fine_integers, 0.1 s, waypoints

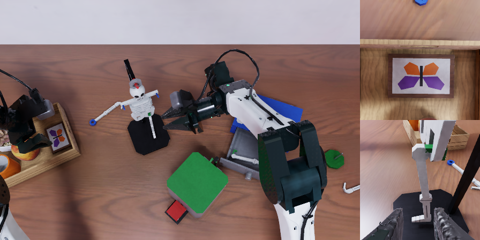R 417 40 102, -18 93 -30, 98 21 5, 29. L 409 388 82, 18 -39 -90, -89 -45 1, 96. Camera 74 -4 803, 44 1 -90, 0 -100 -1
41708,4028,10206,-12313,-15750,-9562,2921,40933,38804,8173,24318,-14853,5359,9581

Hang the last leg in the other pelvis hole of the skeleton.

39673,-4964,11206,-15793,-17754,-7937,2970,40944,38803,8207,24310,-14869,5332,9620
